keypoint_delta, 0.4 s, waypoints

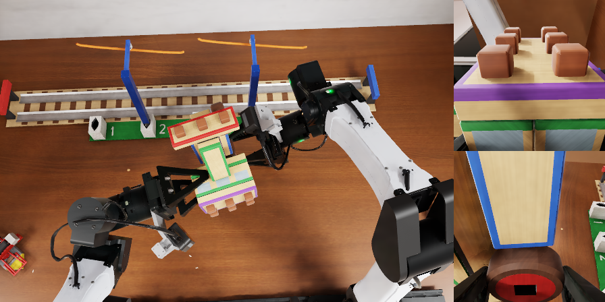R 15 682 275, -90 36 -23, -25 1 97, 51. L -40 614 191, 94 -12 30, 12 99 4, 64. Camera 899, 0 93 37, 100 0 0

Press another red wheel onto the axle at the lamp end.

R478489501497496522512494439 L508493499500460482509540485
